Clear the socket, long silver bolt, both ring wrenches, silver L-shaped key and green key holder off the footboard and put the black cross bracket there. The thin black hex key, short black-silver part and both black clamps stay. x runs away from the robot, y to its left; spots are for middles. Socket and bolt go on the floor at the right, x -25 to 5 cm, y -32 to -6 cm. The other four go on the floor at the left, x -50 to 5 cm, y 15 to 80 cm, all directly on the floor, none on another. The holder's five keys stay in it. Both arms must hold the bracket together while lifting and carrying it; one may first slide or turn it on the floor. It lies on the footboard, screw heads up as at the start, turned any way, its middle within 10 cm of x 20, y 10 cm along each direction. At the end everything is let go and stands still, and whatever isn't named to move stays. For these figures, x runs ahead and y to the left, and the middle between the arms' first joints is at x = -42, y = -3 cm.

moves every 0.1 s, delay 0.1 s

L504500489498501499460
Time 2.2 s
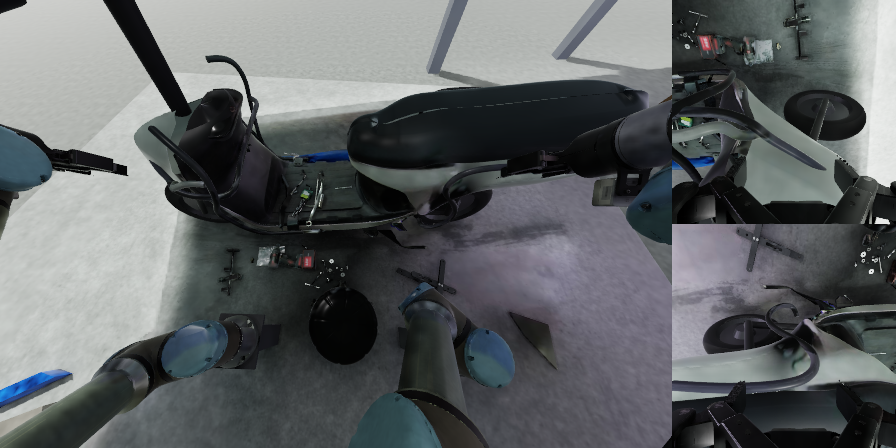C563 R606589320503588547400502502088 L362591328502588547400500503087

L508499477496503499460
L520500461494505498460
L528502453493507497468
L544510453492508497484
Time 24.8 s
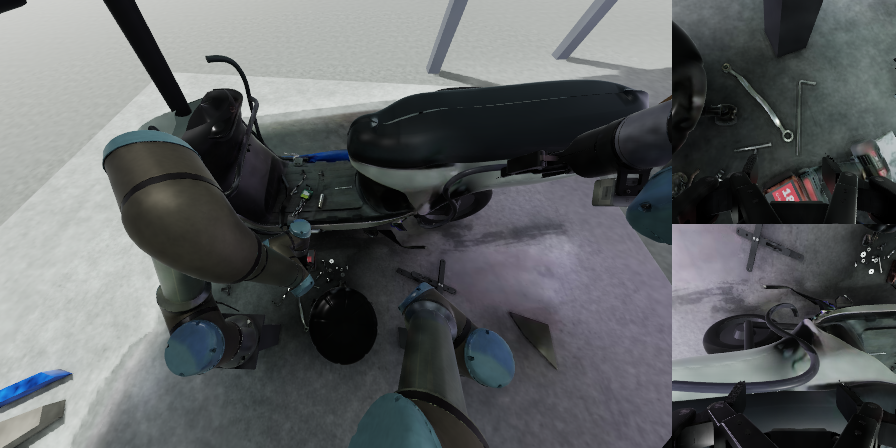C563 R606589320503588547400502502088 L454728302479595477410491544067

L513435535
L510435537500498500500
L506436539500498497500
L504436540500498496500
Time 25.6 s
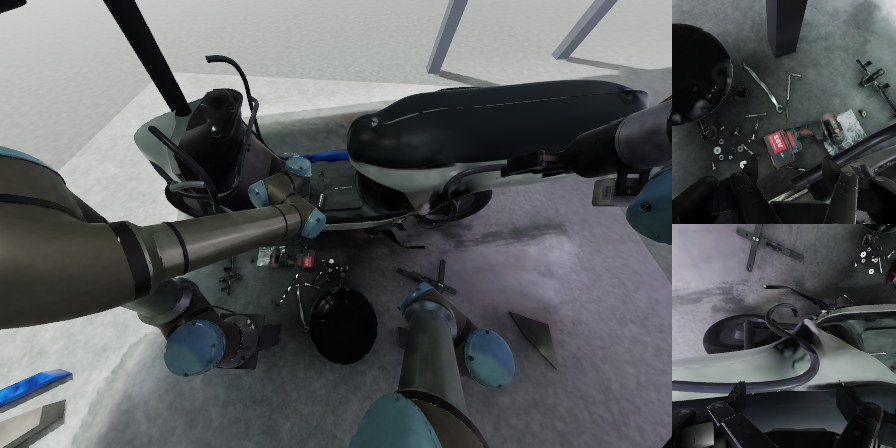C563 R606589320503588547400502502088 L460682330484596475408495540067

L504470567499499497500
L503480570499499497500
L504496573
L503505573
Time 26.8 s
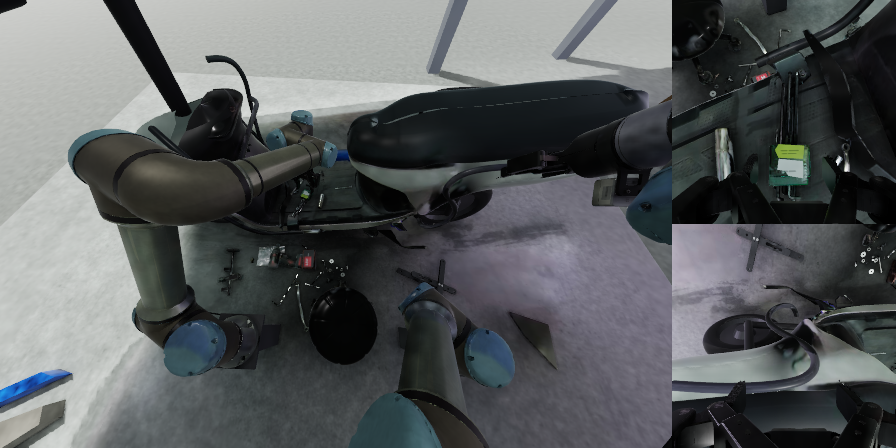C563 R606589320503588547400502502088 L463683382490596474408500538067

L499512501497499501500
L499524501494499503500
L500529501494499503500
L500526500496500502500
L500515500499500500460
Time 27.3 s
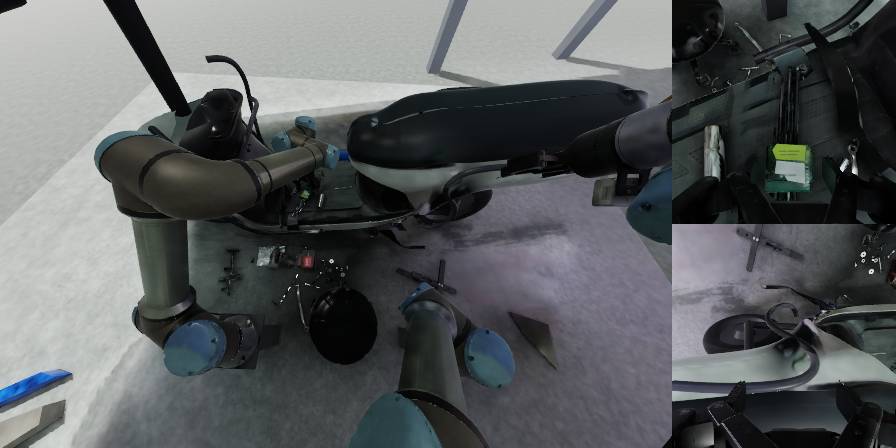C563 R606589320503588547400502502088 L463690382487594469407500538067

L500507500500500500460
L500500500500500500460
L500499500500500500460
L500499500500500500460
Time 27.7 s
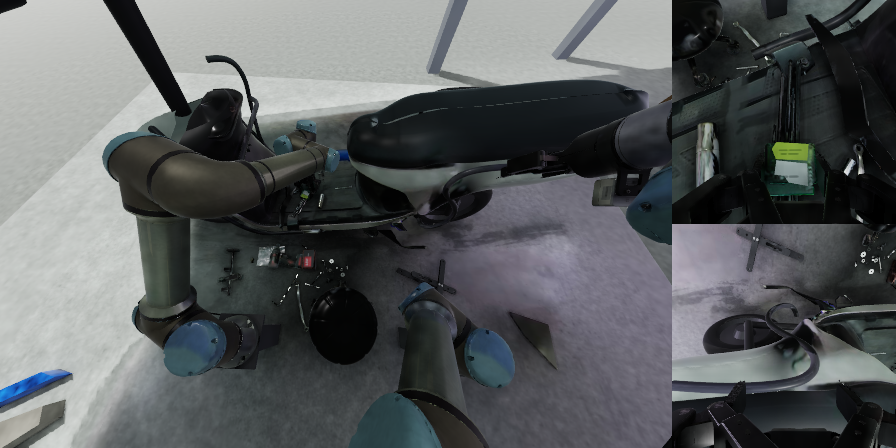C563 R606589320503588547400502502088 L463693382487594468407500538052

L500500500500500500460
hold
hold
hold
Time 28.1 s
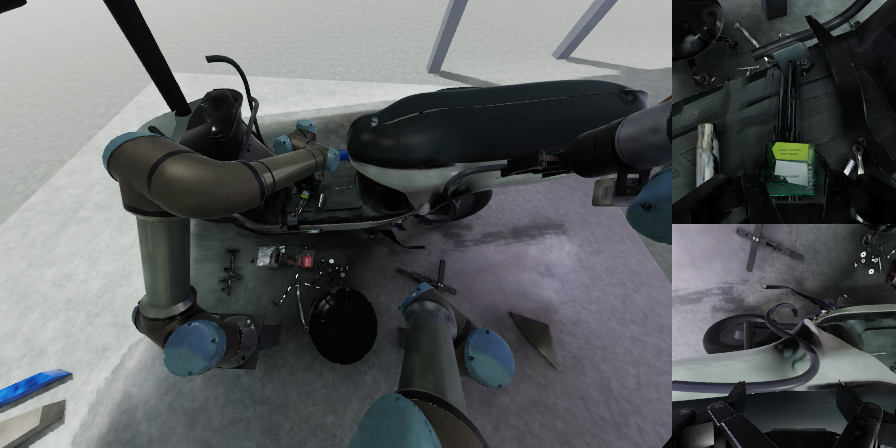C563 R606589320503588547400502502088 L463693382487594468407500538052

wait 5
L500488500
L500477500
L499465490
L497463480
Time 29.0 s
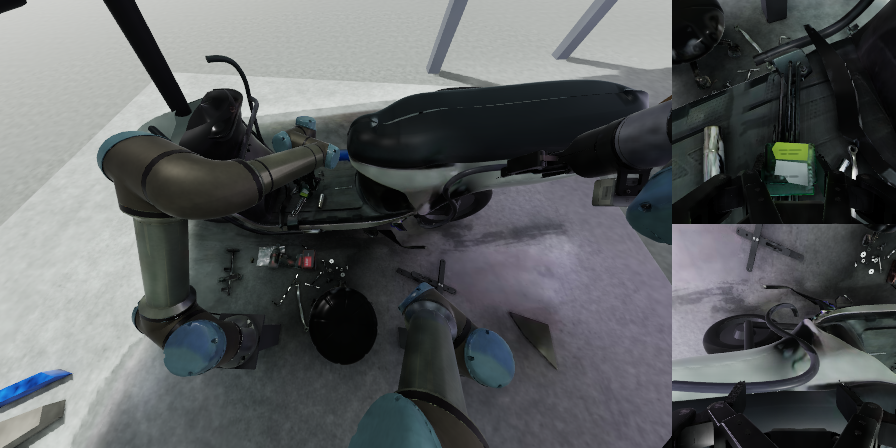C563 R606589320503588547400502502088 L463688382487594468407500538052

L494467457501501501490
L491473443502502501490
L489479430502502502490
L488480429502502501490
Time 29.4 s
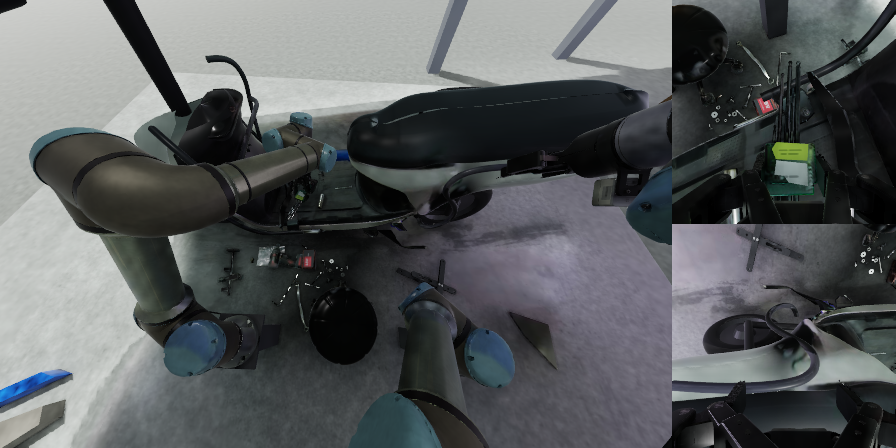C563 R606589320503588547400502502088 L460676366485594470408498539052

L486489426501502502490
L484495425502503503490
L482508427501503504490
L482515428501503504490
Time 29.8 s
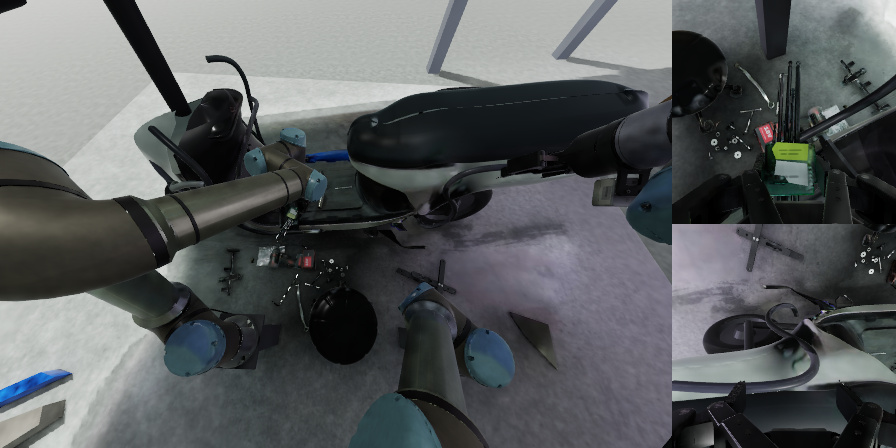C563 R606589320503588547400502502088 L455673340482594472409495542052

L480529433501503505490
L479535435501503505490
L478545442501503506490
L479550446500503506490
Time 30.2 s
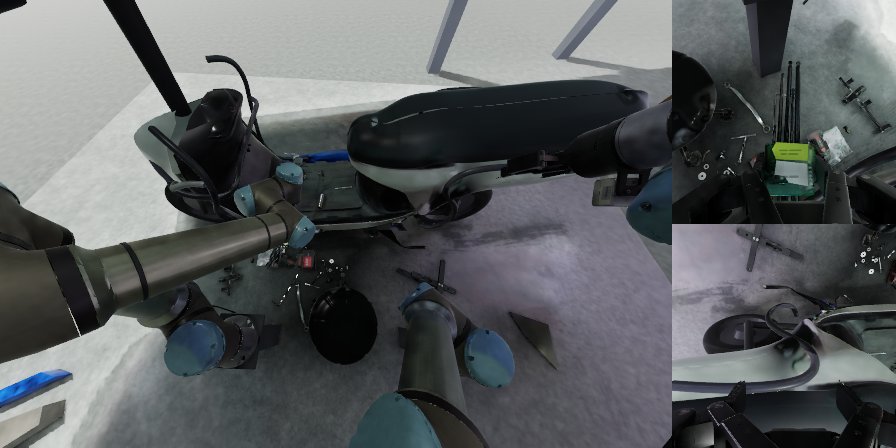C563 R606589320503588547400502502088 L448683316475593474411489545052

L479556452500503506490
L478559454499503506490
L477561458500503505490
L476563461500503505490
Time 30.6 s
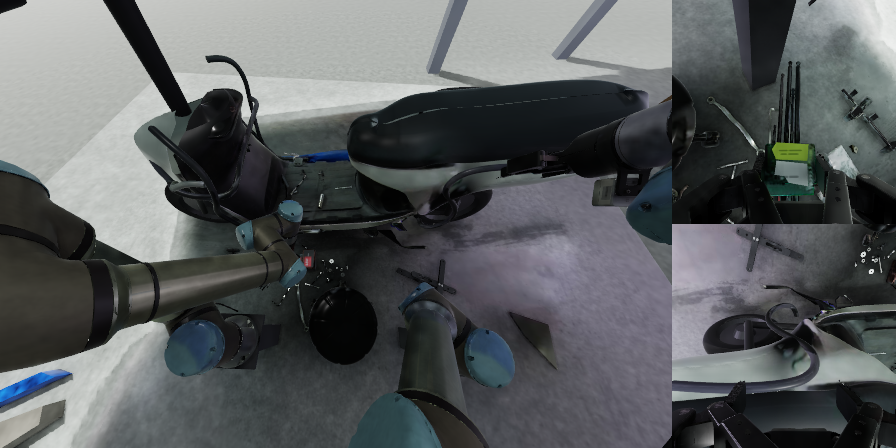C563 R606589320503588547400502502088 L440703299468591475414483548052

L473565467500502504490
L472566473499502503490
L469568480500502501490
L468569485500503500490
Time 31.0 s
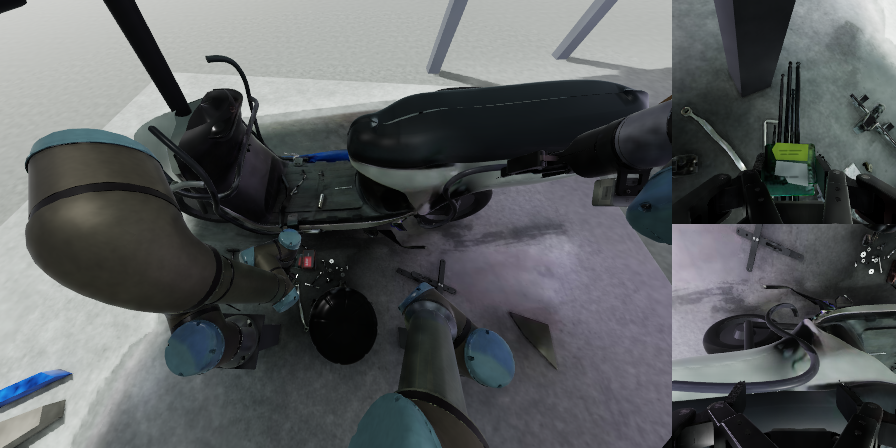C563 R606589320503588547400502502088 L431726288464590476416479551052

L466569494500502498490
L465569499500502497490
L465568508500501496490
L465567512500501495490
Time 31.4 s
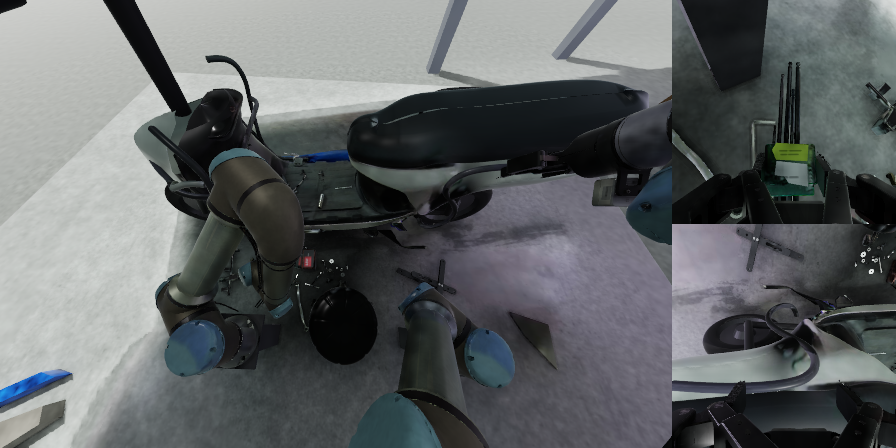C563 R606589320503588547400502502088 L419752286466591478417482553052

L473564513500501495490
L479561509501501496490
L490548504
L495536501
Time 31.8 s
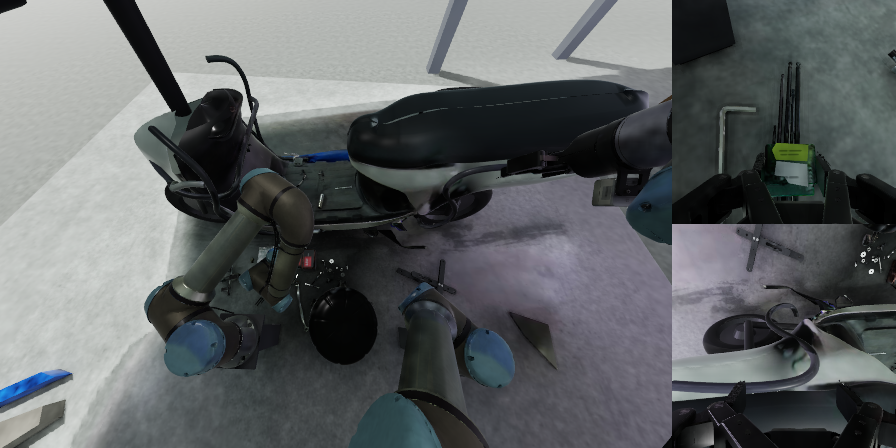C563 R606589320503588547400502502088 L410774290471593479417486554052

L499518499
L499508499
hold
hold
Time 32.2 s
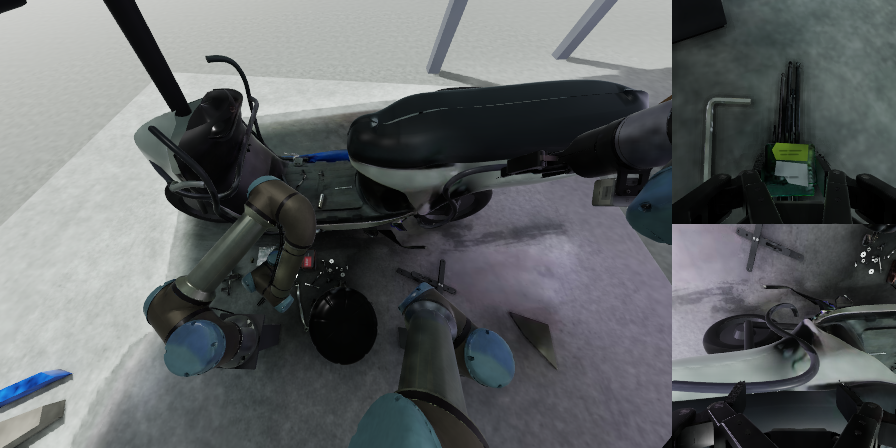C563 R606589320503588547400502502088 L410781290471593479417486554052

L500500499499500500518
L500500499499500500518
L500500500500500500518
L500500501500500500512
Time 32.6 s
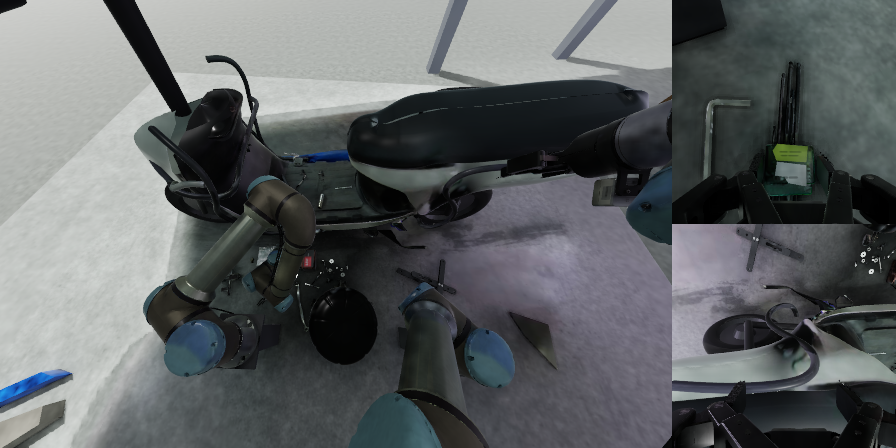C563 R606589320503588547400502502088 L410781290471593478417486554063

hold
hold
hold
hold
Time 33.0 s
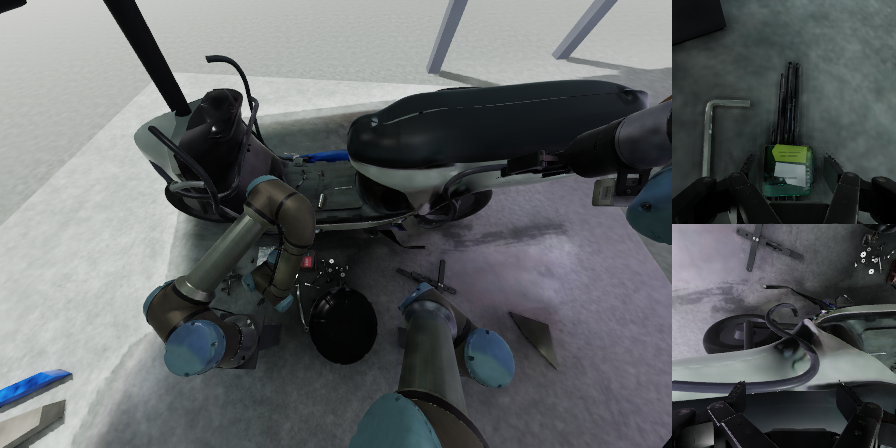C563 R606589320503588547400502502088 L409781290471593478417486554069

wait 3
L501483500
L501467500
L509446501503500502461
L517439503505500503461
L526432508507500504463
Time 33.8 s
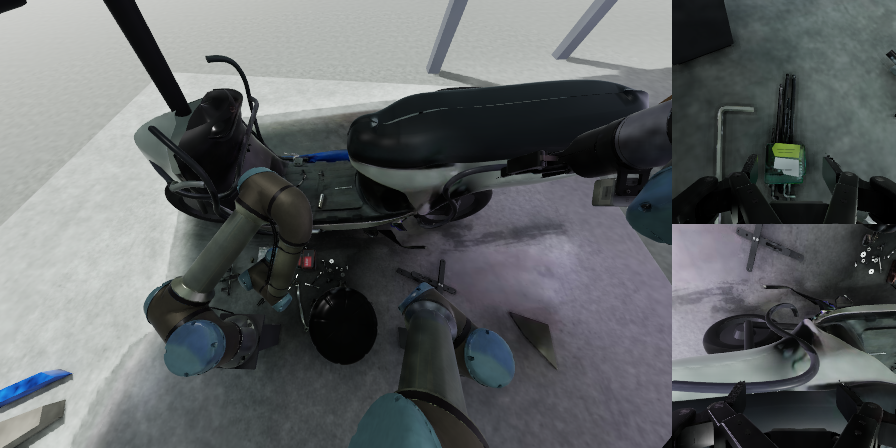C563 R606589320503588547400502502088 L412769291470593480417485553059

L529432511507500504479
L530432515507500503495
L529433517507500502500
L526433522506499500500
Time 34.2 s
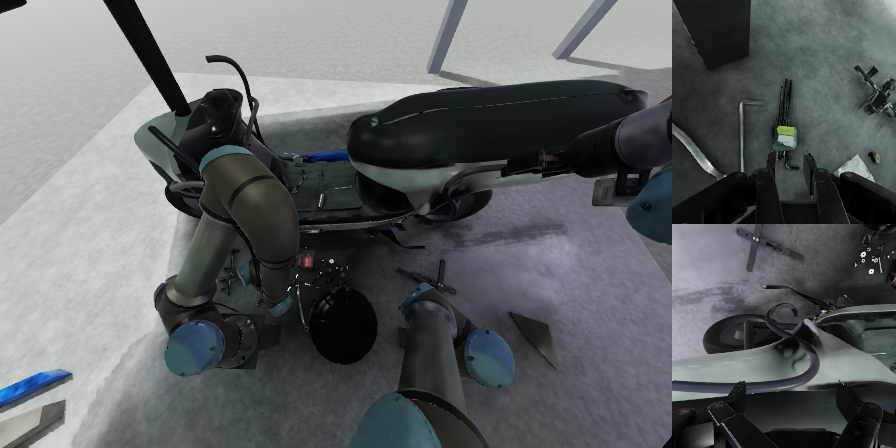C563 R606589320503588547400502502088 L422744295466593488418477552030

L525434525505499500500
L523434529504499498500
L523435532504499497500
L520436535503499495500
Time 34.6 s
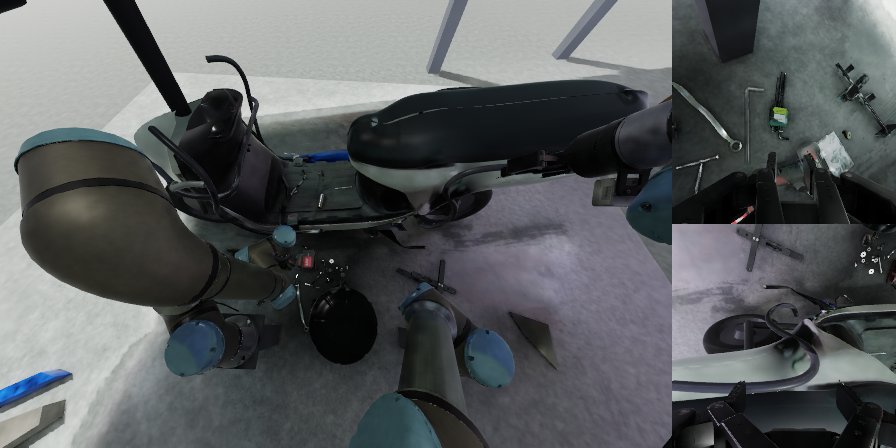C563 R606589320503588547400502502088 L431720304467594493417475550030

L519437537502498494500
L517439540501498493500
L516440541501498492500
L516443546501498492500
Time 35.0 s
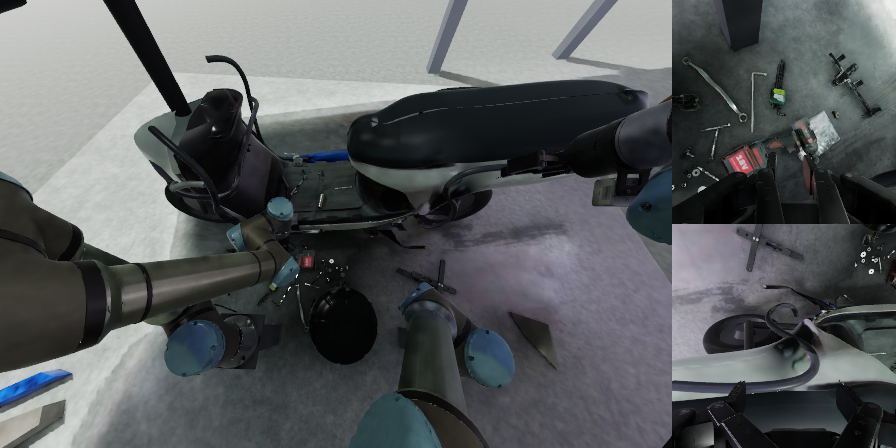C563 R606589320503588547400502502088 L438697317474597495414480547030

L515446549501498492500
L516454556501498493500
L515459560501498493500
L515470566501498494500
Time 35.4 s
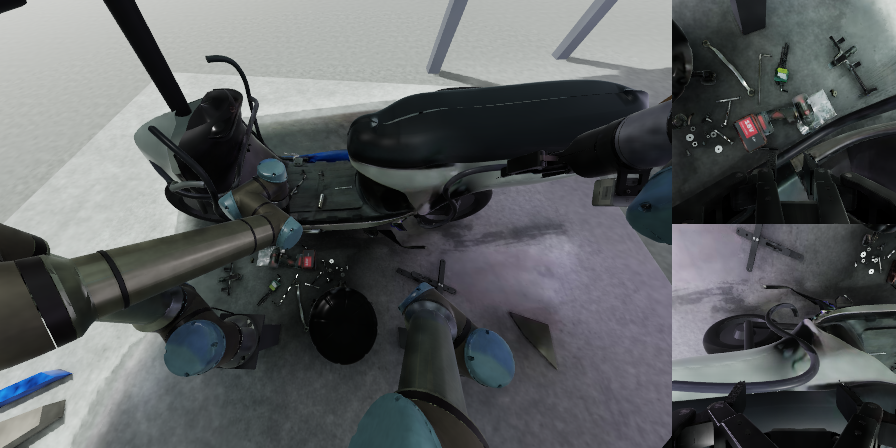C563 R606589320503588547400502502088 L444678336484599496411488545030

L515477569501498494500
L514490572501498494500
L513496573501498495500
L511507573501498496500
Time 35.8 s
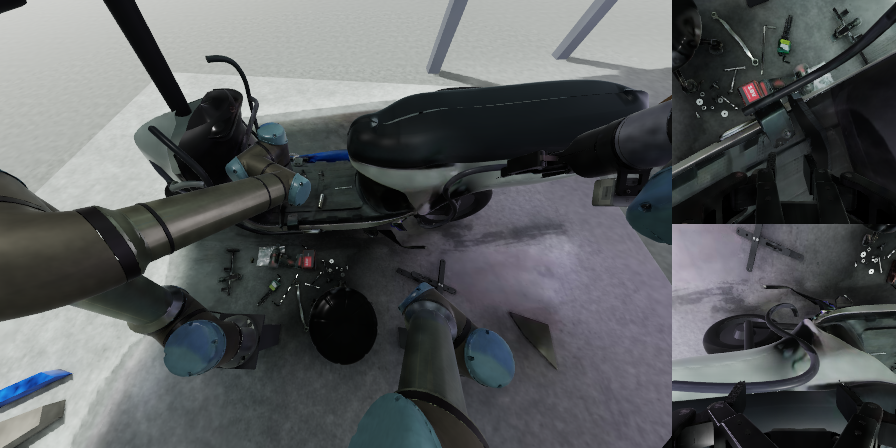C563 R606589320503588547400502502088 L450670361492600497410494542030

L510511573502499497500
L509517572501499497500
L509517572501499497500
L509518565501499497500
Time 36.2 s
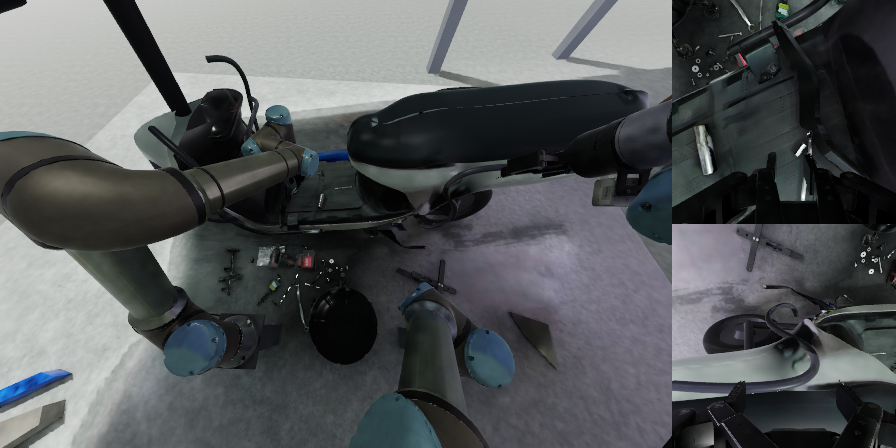C563 R606589320503588547400502502088 L454674388497600499409498541030

L507517557501499497500
L504522538
L502527526
L500521510
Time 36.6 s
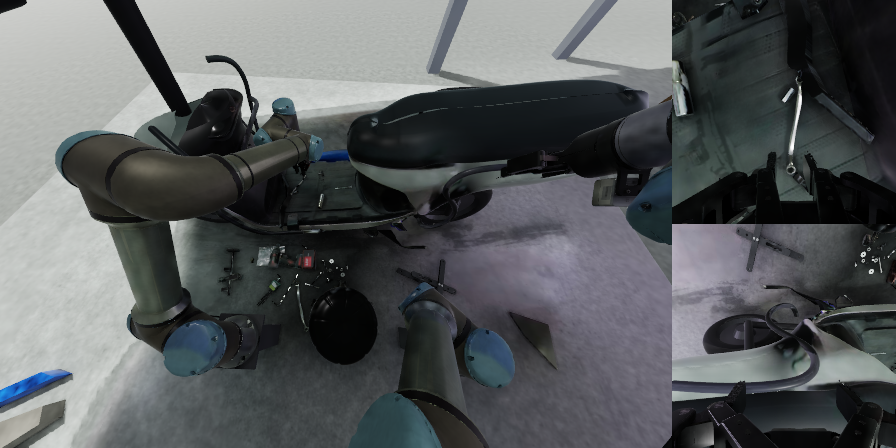C563 R606589320503588547400502502088 L457680407500600500408500540030

L500510505
hold
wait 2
L500512502
L500522504501501500500
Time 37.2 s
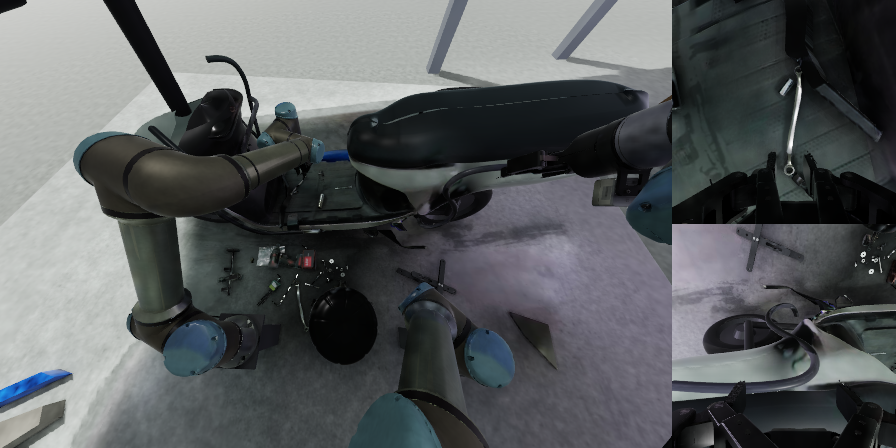C563 R606589320503588547400502502088 L457684409500600499408500540030

L500526503
L499523501
L499516500
L499511500
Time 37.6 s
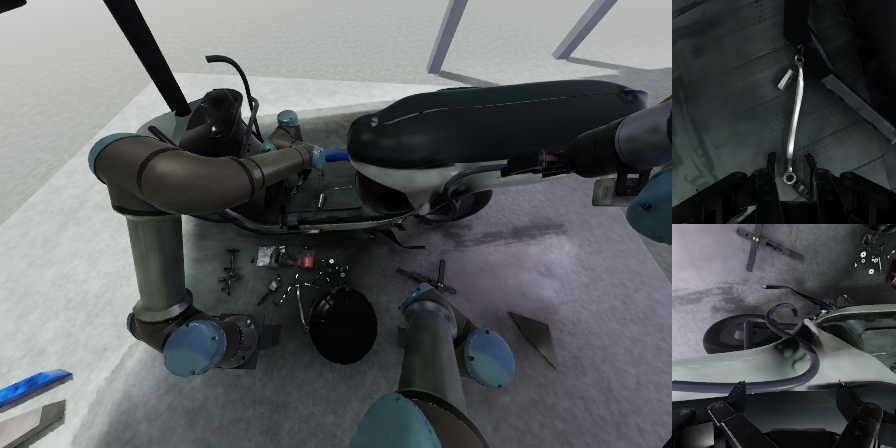C563 R606589320503588547400502502088 L457692410500600500409500541030

L499505499
L499503499
L499502499499500500470
L500501499499500500470
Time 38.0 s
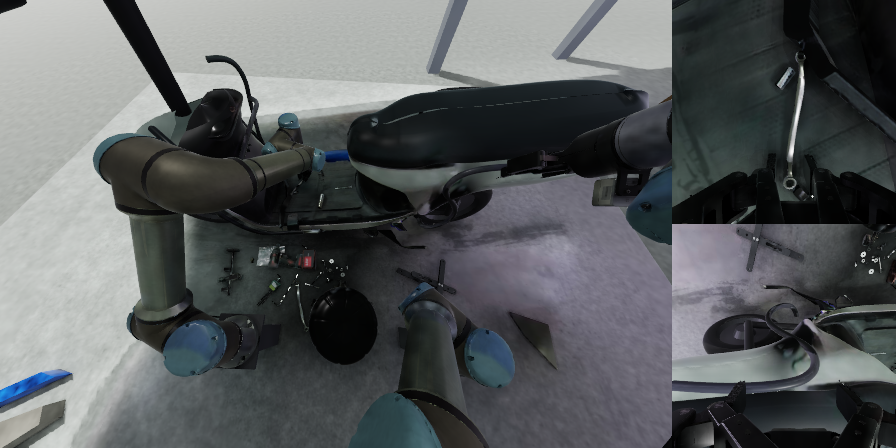C563 R606589320503588547400502502088 L457694410500600500409500541029

L500501499500500500471
L500501500500500500488
L500500500500500500494
L500500499499500501494
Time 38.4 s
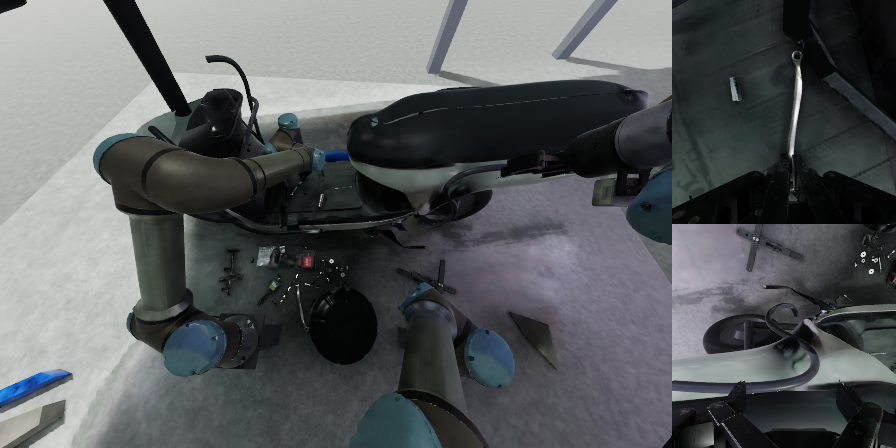C563 R606589320503588547400502502088 L457694410500600500409500541006

L500500499500500500494
hold
hold
hold
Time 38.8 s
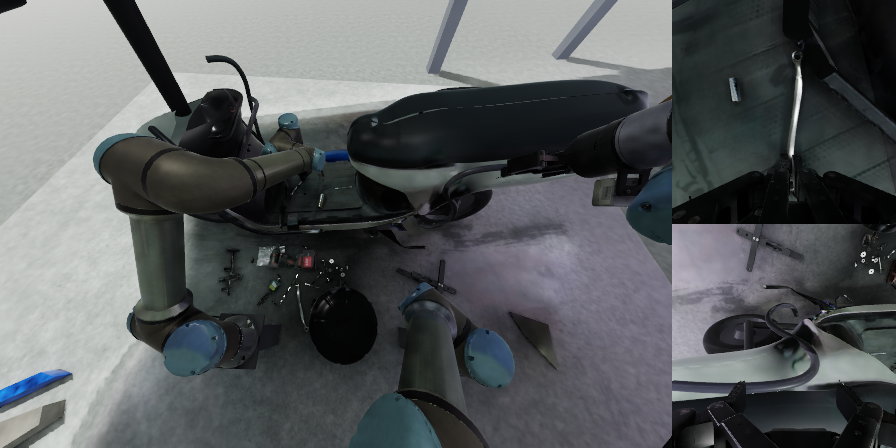C563 R606589320503588547400502502088 L457694410500600500409500541006

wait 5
L500489500
L500478500
L500466492
L500462484
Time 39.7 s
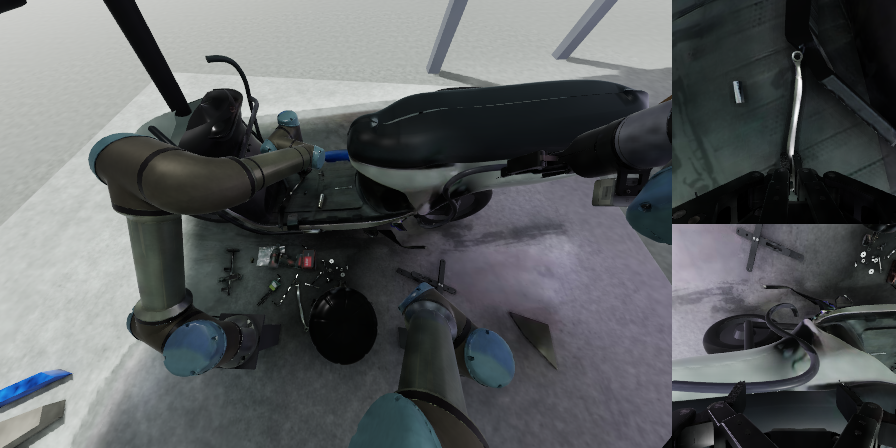C563 R606589320503588547400502502088 L457690409500600500409500541006

L498469462
L498477448499500501494
L497482434
L497481432
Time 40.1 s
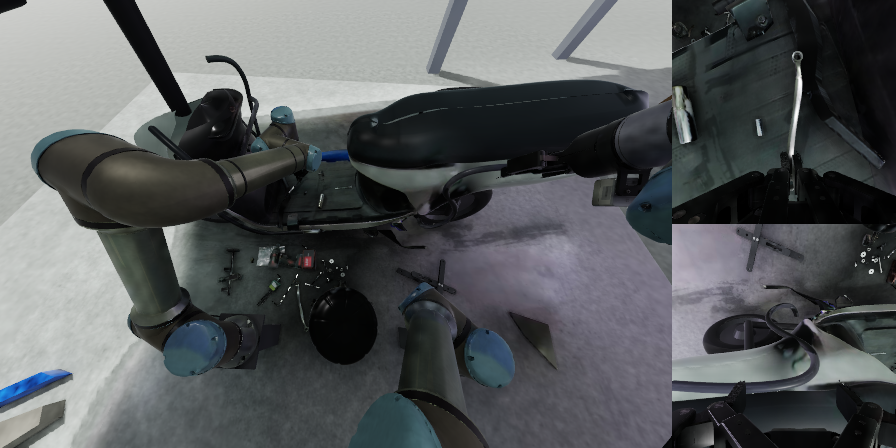C563 R606589320503588547400502502088 L456680395499600499409500541006

L496482429
L496483429500499500494
L496487428499499500494
L495491428498499501494
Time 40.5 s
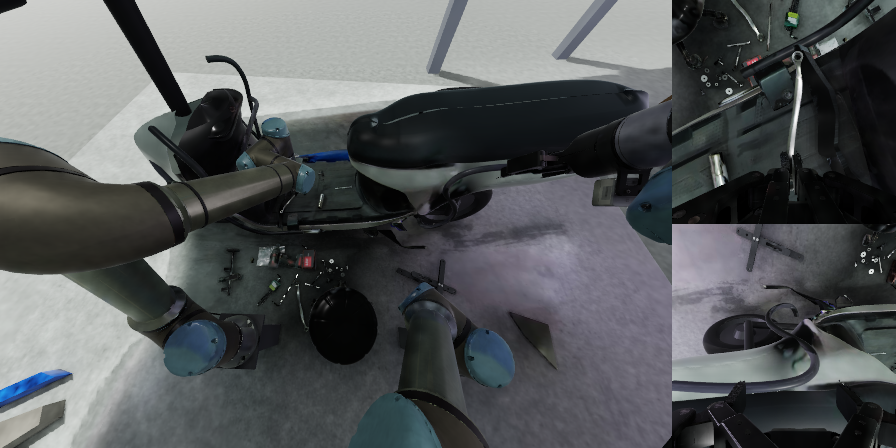C563 R606589320503588547400502502088 L454675369499600498408499540006

L495499428
L494506428497499501494
L492520432497499502494
L492529435495499502494
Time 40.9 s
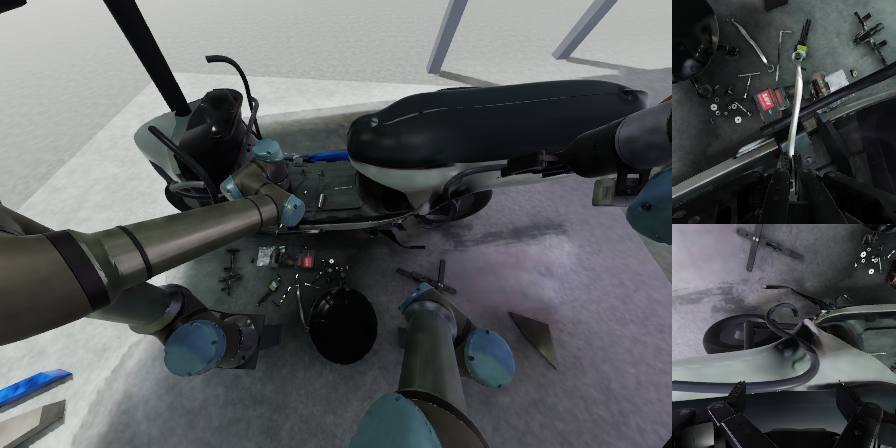C563 R606589320503588547400502502088 L451675343497600495408499539006

L491543443495499503494
L491550449495498502494
L490559459495498503494
L490562464495498503494
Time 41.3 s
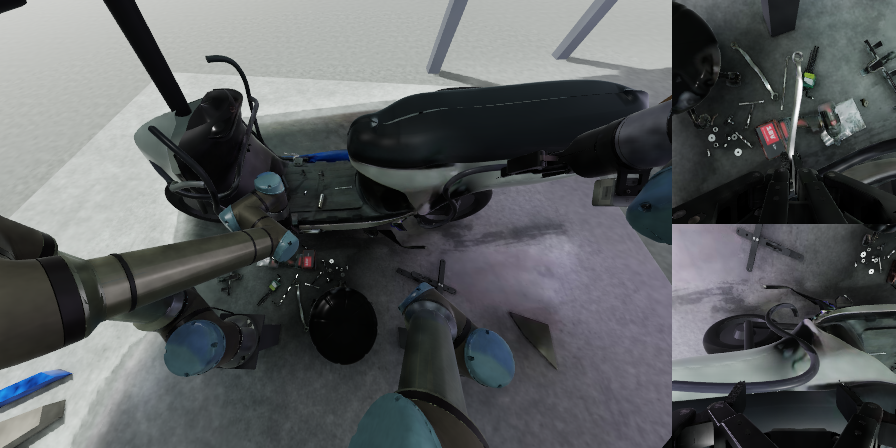C563 R606589320503588547400502502088 L448691323494599489407499538006

L489566470495498503494
L488567472497498502494
L487568476499498501494
L486568478500498500494
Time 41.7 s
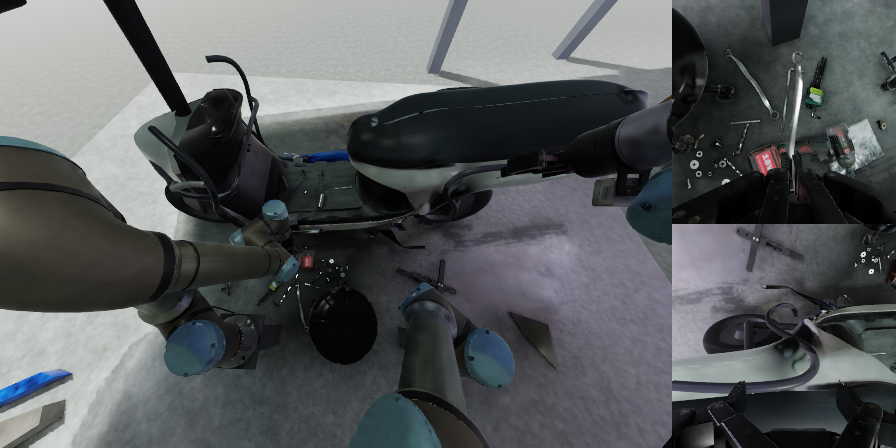C563 R606589320503588547400502502088 L443715312491598484407497536006

L485569482502498499494
L484570484503498499494
L483570487504498498494
L482571489505498498494
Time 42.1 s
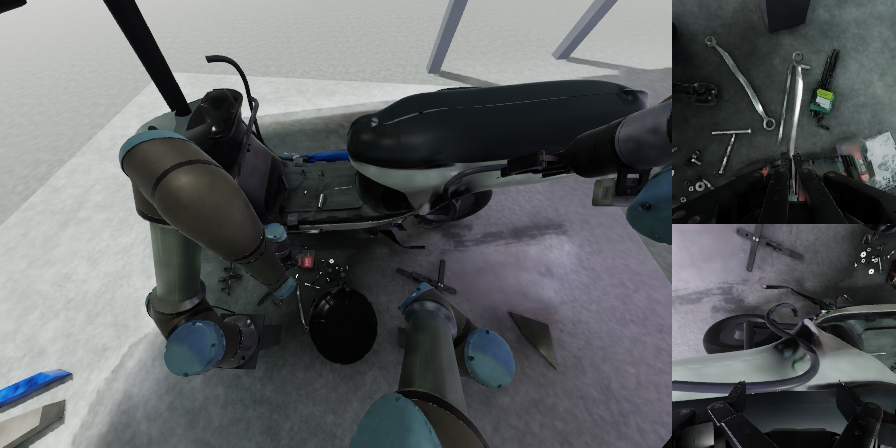C563 R606589320503588547400502502088 L438740305493599487406498533006

L480571491507498497494
L480571493508498497494
L485566496506498497494
L490561498504498498494
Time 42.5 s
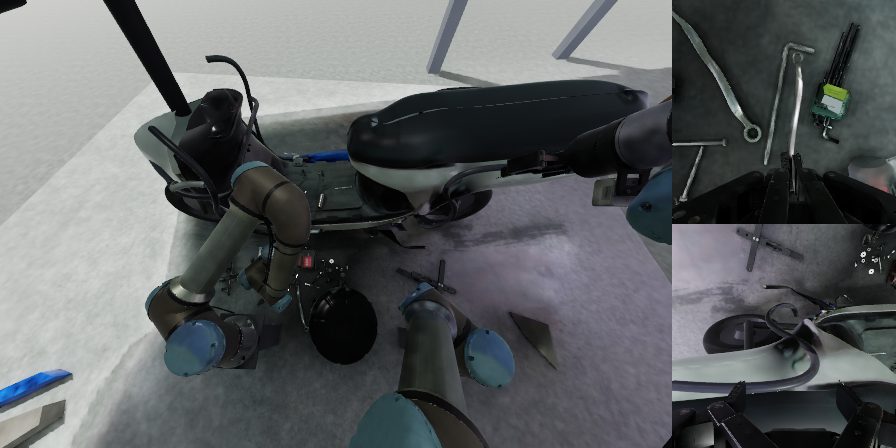C563 R606589320503588547400502502088 L431765302497600495405499531006

L496546500
L498535500
L500517501
L501508501
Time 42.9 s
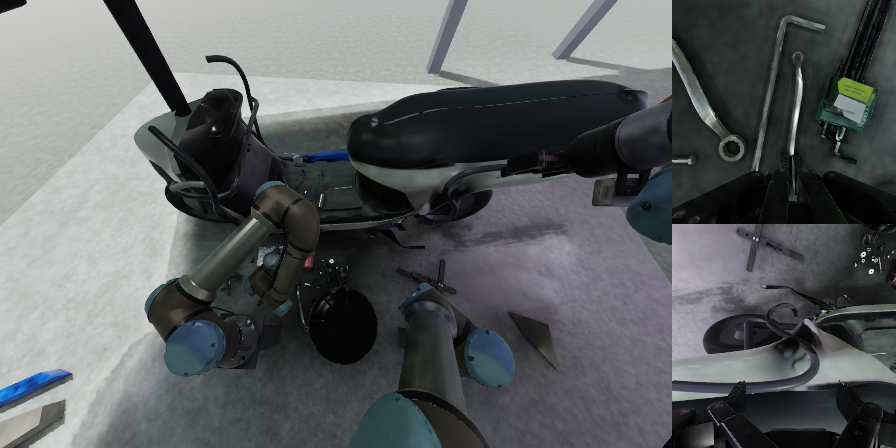C563 R606589320503588547400502502088 L429782301498600497404499530006

hold
hold
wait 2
L501500501500500500518
L500500501500500500518
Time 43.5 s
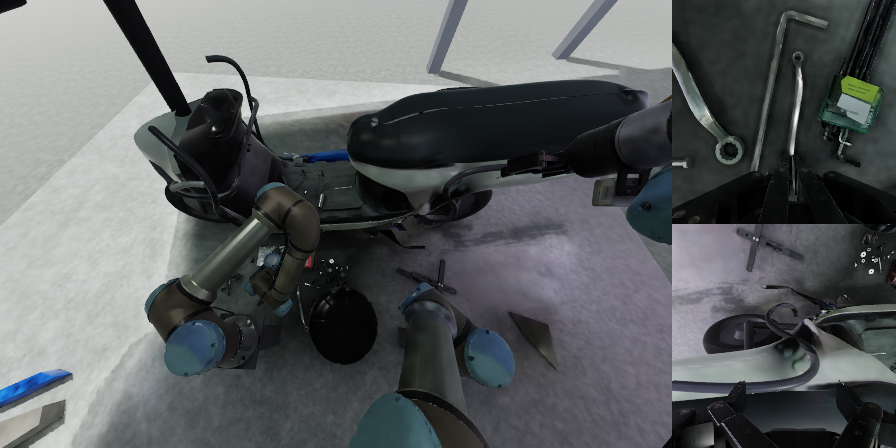C563 R606589320503588547400502502088 L429783301498600497404499529006

L500500501500500500518
L500500500500500500506
hold
hold
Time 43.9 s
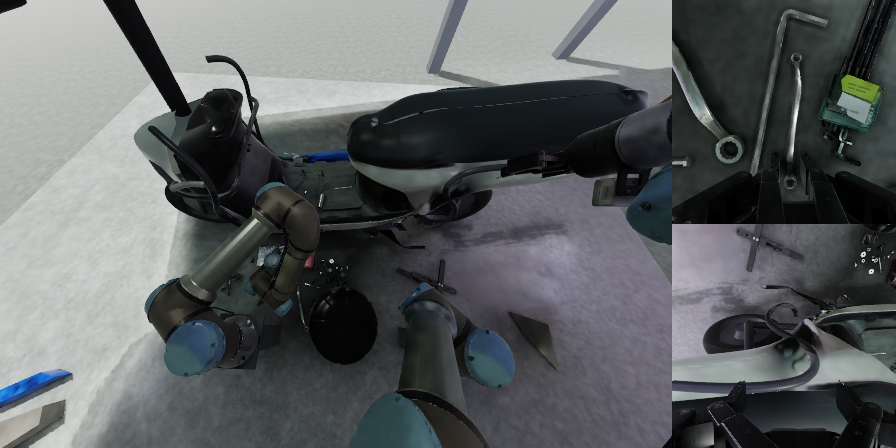C563 R606589320503588547400502502088 L429783302498600497404499529024

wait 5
L500484500
L500468500
L506447502498500501524
L512439504497500502524
L519432508495499503522
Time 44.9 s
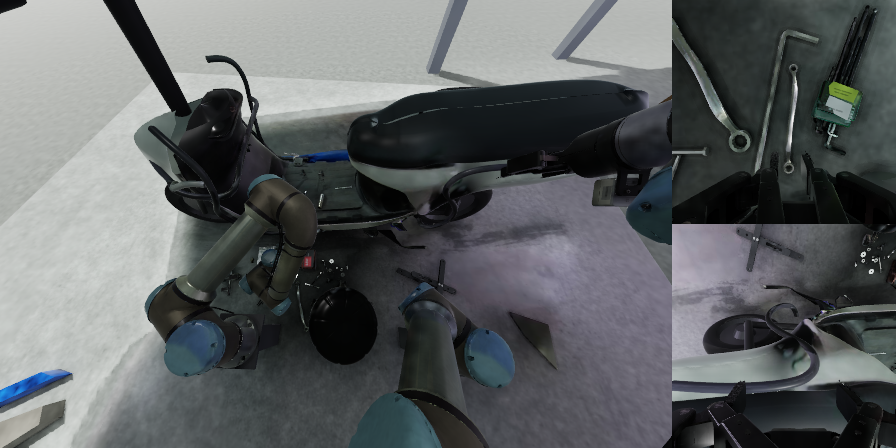C563 R606589320503588547400502502088 L430770302497600496404498529032

L522432509494498504508
L525432511494498504500
L525432512496498503500
L525433514497499502500
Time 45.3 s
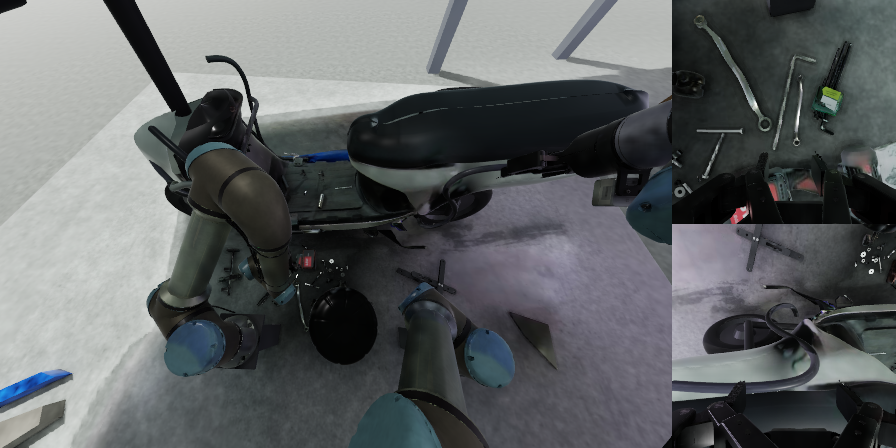C563 R606589320503588547400502502088 L438745305492599489404495528047

L527433517498498501500
L528434518
L527434519
L527434521502499499500
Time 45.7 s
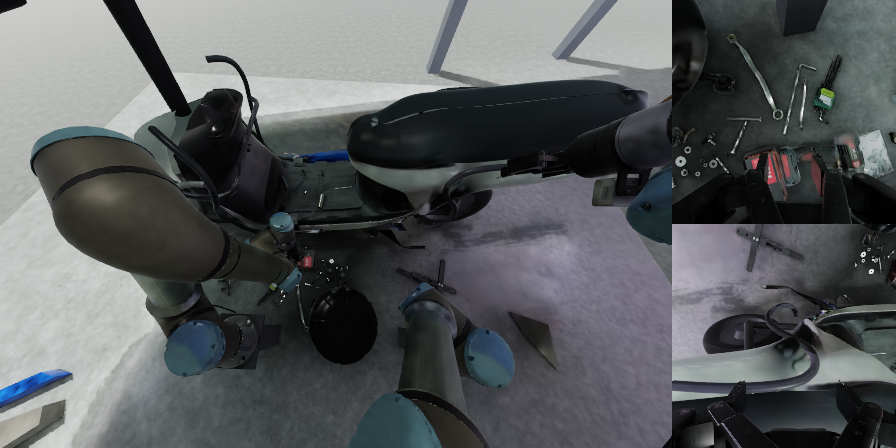C563 R606589320503588547400502502088 L447721311490599486404494526047

L528435523503498499500
L529436525504498498500
L529437526504498497500
L529439530505499496500
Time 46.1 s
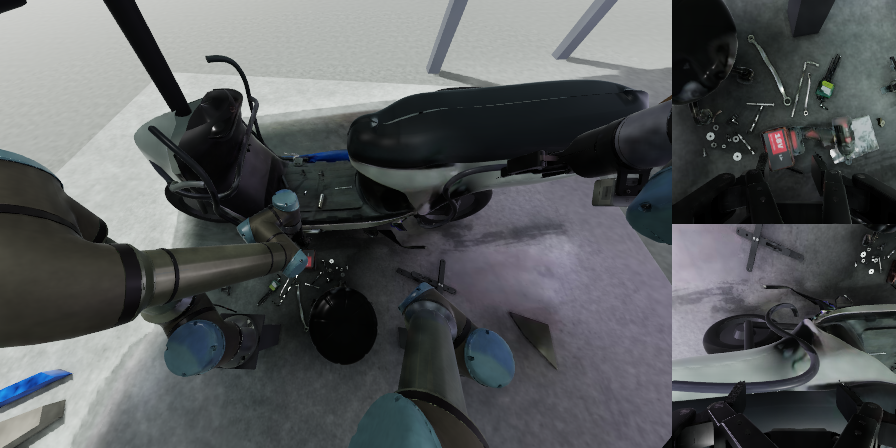C563 R606589320503588547400502502088 L457698319492599489403495524047

L529441533505498497500
L530447542505499497500
L530453547505498497500
L529467557504499497500
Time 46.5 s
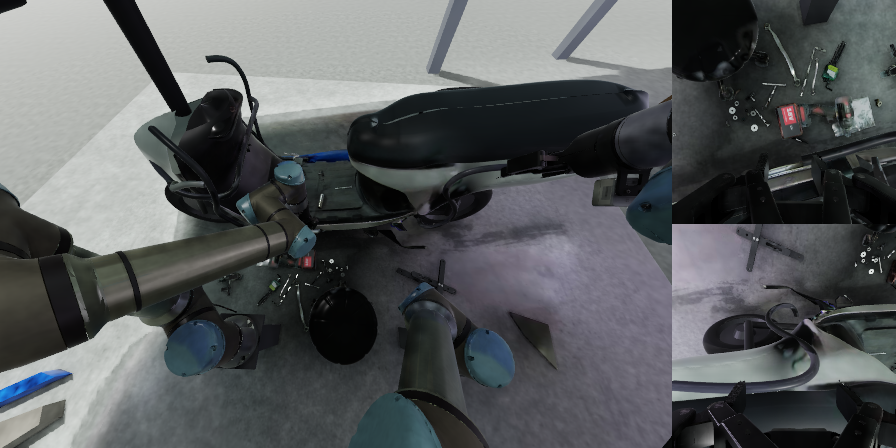C563 R606589320503588547400502502088 L467677331497600495402498522047

L527478562504499497500
L524495568502499498500
L521505568
L516517562
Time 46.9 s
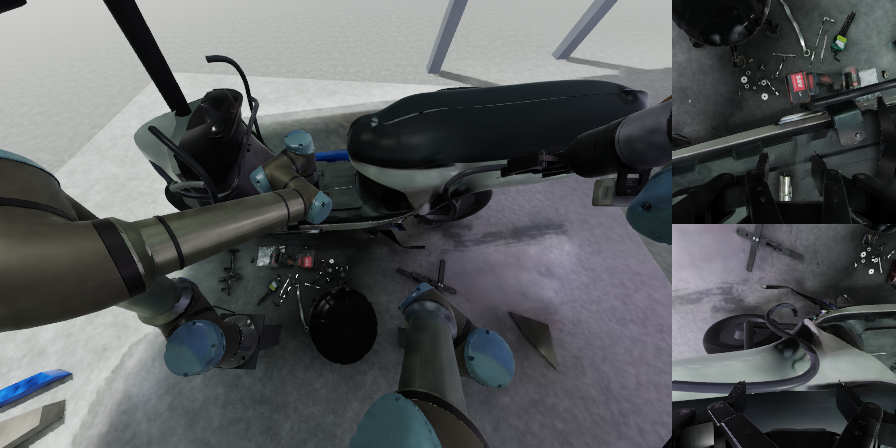C563 R606589320503588547400502502088 L477670354500600500402500520047

L513521554501500500500
L507527537
L504528526
L501520511
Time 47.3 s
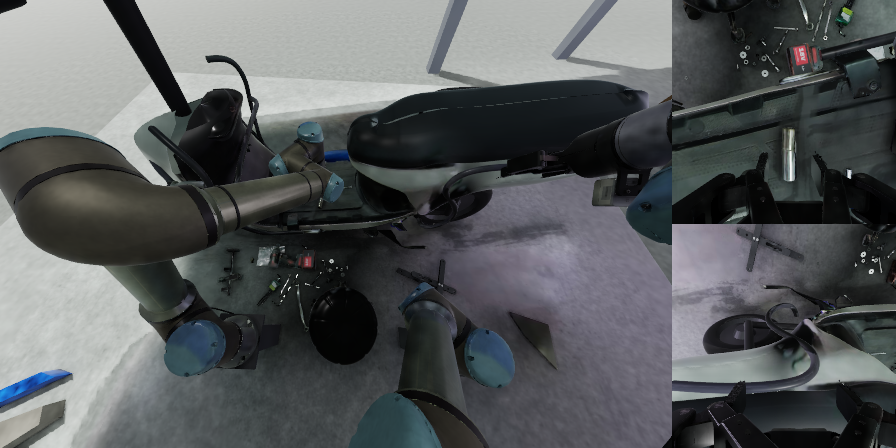C563 R606589320503588547400502502088 L482678371500600500402500520047

L501508505
L500500501
hold
L500512502
L500523503
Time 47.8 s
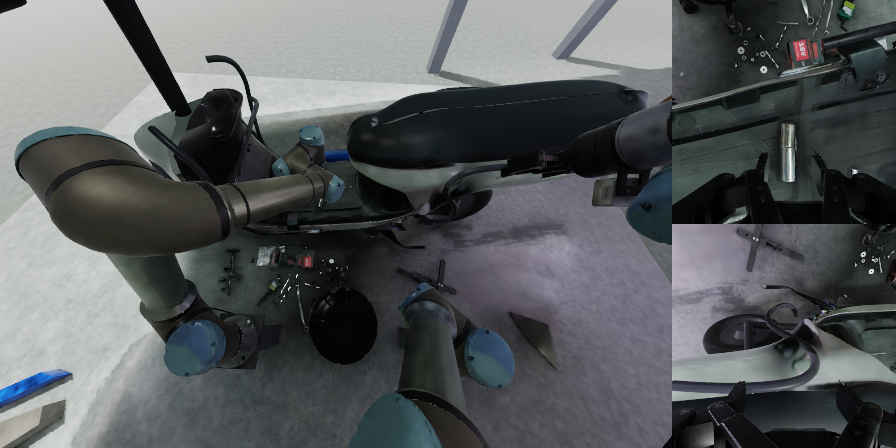C563 R606589320503588547400502502088 L482682373500600500402500520047

L500530503
L500527501
L500516500499500500460
L499508500499500500460
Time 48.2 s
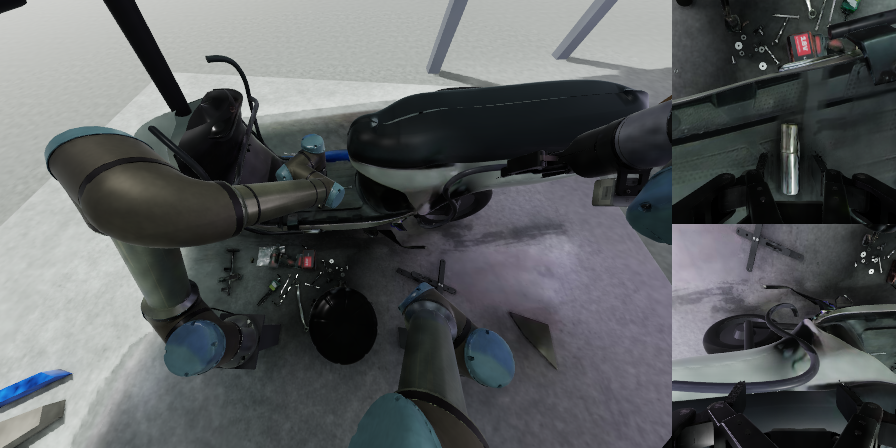C563 R606589320503588547400502502088 L482691374500600501402500520046

L500501500499500500460
L500501500500500500472
L500501500500500500479
L500501500500500500479
